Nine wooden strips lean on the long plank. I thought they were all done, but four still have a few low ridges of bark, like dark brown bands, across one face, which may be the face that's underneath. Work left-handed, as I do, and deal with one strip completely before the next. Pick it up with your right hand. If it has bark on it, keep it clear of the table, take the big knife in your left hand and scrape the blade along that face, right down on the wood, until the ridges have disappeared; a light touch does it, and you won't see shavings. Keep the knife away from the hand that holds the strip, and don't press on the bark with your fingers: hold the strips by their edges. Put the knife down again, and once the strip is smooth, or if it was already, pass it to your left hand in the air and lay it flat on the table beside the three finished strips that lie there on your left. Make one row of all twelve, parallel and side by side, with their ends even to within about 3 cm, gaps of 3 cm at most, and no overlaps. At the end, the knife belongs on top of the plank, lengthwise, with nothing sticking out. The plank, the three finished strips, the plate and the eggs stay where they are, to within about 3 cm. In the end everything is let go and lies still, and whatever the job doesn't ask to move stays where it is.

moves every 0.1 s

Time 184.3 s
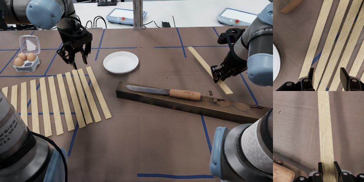C546 R573625381490594534597502522023 L443621403500600500427500432045

R387502514505462501490 L587490527500491500500
R387503514505462501490 L587490527500492500500
R387503513505462501490 L586490527500492500500
R388504513504463501490 L584490526500492500500
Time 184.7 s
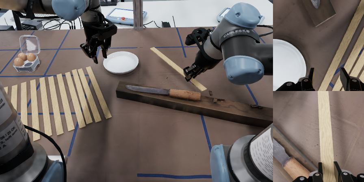C546 R547626386479592532586502551023 L463618409500600500432500427045

R389504513504463502490 L582491525500492500500
R403503511504468501490 L570492521500493500500
R416503510503472501490 L559494518500494500500
R442502507503481501490 L541496512500496500500
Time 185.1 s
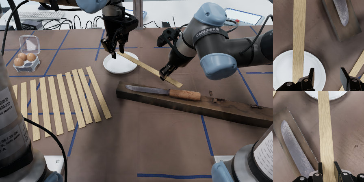C546 R523627389470591528569501573023 L481616414500600500436500423045

R463501504502488501490 L526497507
R480500503501493501490 L515498504
R490499502501497500490 L507499502
R495499502 L504499501
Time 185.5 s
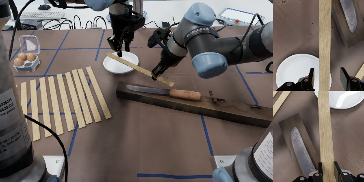C546 R517627390467591526563500578023 L485616415500600500438500422045

R497499501 L502500500
hold
hold
hold
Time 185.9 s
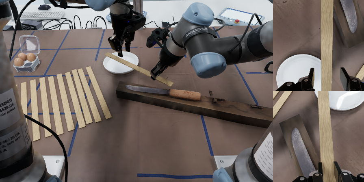C546 R516627390467591527562499578023 L486616415500600500438500422045

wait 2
L499514500
L499528500
L499538500
L499542500
L499533500
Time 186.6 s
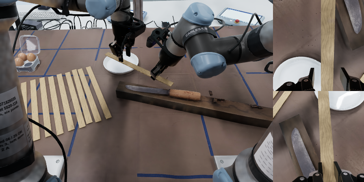C546 R516627390467591527562499578023 L486623415500600500438500422045

L499523499
L499513499500500500460
L499507499500500500460
L499504500500500500460
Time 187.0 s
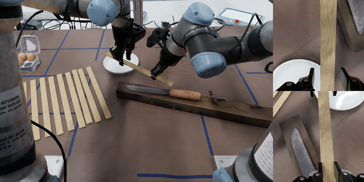C546 R516627390467591527563499578023 L486627415500600500438500422039

L499502500
L499501500500500500467
L499500500500500500476
L499500500500500500476
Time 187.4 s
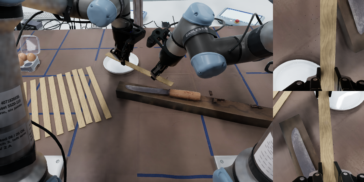C546 R516627390467591527563500578023 L486628415500600500438500422023

L499500500500500500476
R500500500500500500522
R500500500500500500522
R504490498500500500522
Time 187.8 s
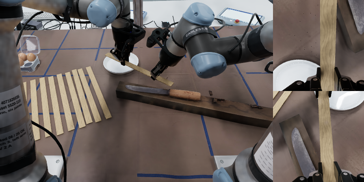C546 R516627390467591527562500578024 L486628415500600500438500422023

R509479495500500500522
R519464491500500500521 L484499495500501500490
R528452487500500500505 L469499490
R541448487 L444499482500504500490
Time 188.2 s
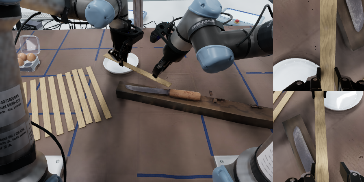C546 R520620388467591527562500578045 L482628414500600500437500422023

R550448487 L425498475500506500490
R551457489 L411498470500509500490
R549467491 L402498467500510500490
R536479493 L398498465500510500490
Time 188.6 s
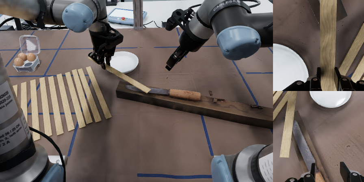C546 R532609385467591527562500578046 L462628409500600500432500426023

R523488496 L396499464500511500490
R513494498 L396499464501511500490
R506497499 L396499463501511500490
R503499500 L396499463501511500490
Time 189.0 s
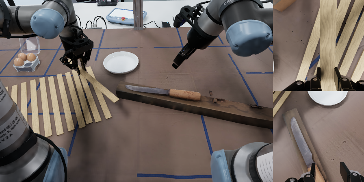C546 R536607384467591527562500578046 L436628401500600500426500433023

L395499463500510500490
L395499463500510500490
L395499463500510500490
L395500463500511500490
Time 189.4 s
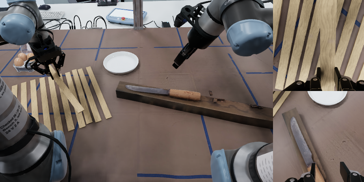C546 R536607384467591527562500578046 L410628393500600500421500439023

L395500463500511500490
L395500463500511500490
L395499463500511500490
L395499463500511500490
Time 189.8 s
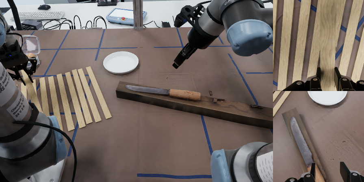C546 R536607384467591527562500578046 L385629386500600500415500447023

L395499463500511500490
L397507463500511500490
L398516464501511500490
L413538470501510500490
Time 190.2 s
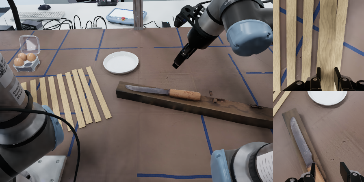C546 R536607384467591527563500578046 L360630378500600500411500455023

L429557476501509500490
L452563483500506500490
L472562489500504500490
L485545494500502500514
